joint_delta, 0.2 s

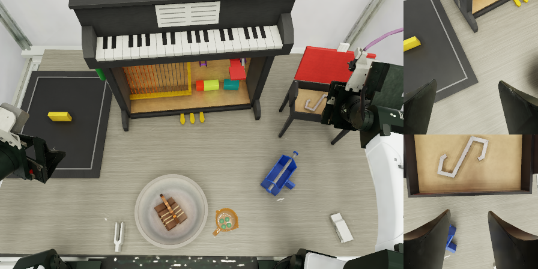R joints -14 81 75 -41 -3 -3, 363 -387 210, 67 -11 -74, -17 -99 0, 50. L joints 16 49 55 -42 34 22, 259 289 247, 79 -35 -50, -41 -91 0, 80. Camera 12 -44 826, 43 -2 -90, 0 -100 2

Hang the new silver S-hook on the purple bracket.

R494498516527487488500
